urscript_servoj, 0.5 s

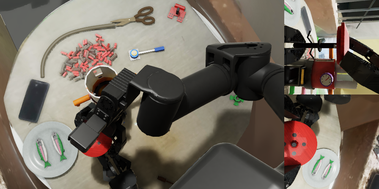R joints -39 -22 64 -127 24 68 80, 304 92 187, -11 49 -87, 96 26 3, 95. L joints 0 34 -76 -85 5 -38 70, 299 87 96, 100 -8 0, -8 -100 0, 12. Camera 182 20 1005, 17 -13 -98, -61 -79 0
servoj([-0.6844, -0.3908, 1.1099, -2.2106, 0.4232, 1.1932, 1.3958]) # right
rq_move(30) # right
servoj([-0.0051, 0.5962, -1.3275, -1.4853, 0.0901, -0.6716, 1.2135]) # left
rq_move(227) # left

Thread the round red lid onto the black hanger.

servoj([-0.6533, -0.3936, 1.1056, -2.1834, 0.4184, 1.1545, 1.3665]) # right
rq_move(126) # right
rq_move(255) # left
